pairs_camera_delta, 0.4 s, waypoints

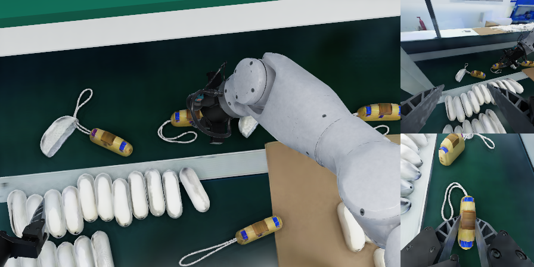R -13 -34 1061, -50 18 84, -3 -98 19, 23. L -291 111 802, 11 -57 82, 99 12 -5, 83. Camera 1001, 0 -33 -95

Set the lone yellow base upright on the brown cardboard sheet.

R: position x=+18 y=-6 z=-50 rotation rx=+0.0 ry=+0.1 rz=+0.0 grip=-23
